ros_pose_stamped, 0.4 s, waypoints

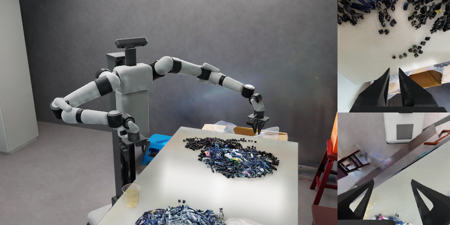R 346 -176 81, -3 4 -100, 4 100 4, 90. L 467 546 63, -1 1 -100, -97 -25 1, 21. Base. Camera 1565 -864 806, -76 55 -34, 59 81 0
right_pose: {position: {x: 0.3462, y: -0.1758, z: 0.0811}, orientation: {x: -0.020, y: -0.999, z: -0.022, w: 0.013}}
right_gripper: {position: 0.0896}
left_pose: {position: {x: 0.4672, y: 0.5465, z: 0.0635}, orientation: {x: 0.789, y: -0.614, z: -0.006, w: 0.001}}
left_gripper: {position: 0.0208}
base: {forward: 0.0000, left: 0.0000, turn_left: 0.000}

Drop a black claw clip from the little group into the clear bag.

right_pose: {position: {x: 0.3462, y: -0.1758, z: 0.0814}, orientation: {x: -0.020, y: -0.999, z: -0.022, w: 0.013}}
right_gripper: {position: 0.0887}
left_pose: {position: {x: 0.4693, y: 0.5408, z: 0.0447}, orientation: {x: 0.834, y: -0.552, z: -0.004, w: 0.000}}
left_gripper: {position: 0.0212}
base: {forward: -0.0001, left: -0.0001, turn_left: 0.001}
